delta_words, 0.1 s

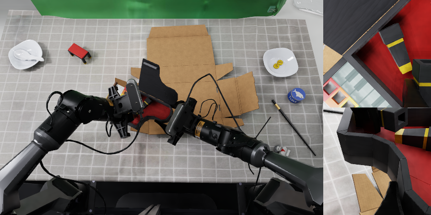R -5 697 230, -76 44 47, 46 -15 88, 55. L -95 677 224, 41 89 21, 28 10 -95, 13. Camera 856, -2 94 34, 100 2 0

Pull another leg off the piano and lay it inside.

R right 0 close 15 L right 1 down 2 near 3 tipaway 0 close 13
